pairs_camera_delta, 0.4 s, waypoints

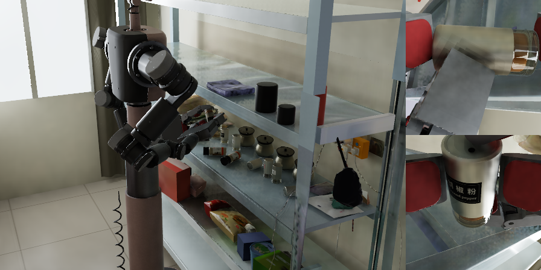R 40 -70 2108, 29 -32 90, -88 29 38, 9. L 47 -67 2105, 86 -28 -42, -18 -95 25, 68. Base. Camera 869, 0 -94 -34

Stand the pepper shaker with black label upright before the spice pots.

R: position x=+2 y=-1 z=+5 rotation rx=-0.1 ry=+0.0 rz=+0.1 grip=-9 | L: position x=+2 y=-2 z=+6 rotation rx=+0.3 ry=-0.6 rz=-0.3 grip=-52 | base forward=+0 left=+0 turn_left=+0.0
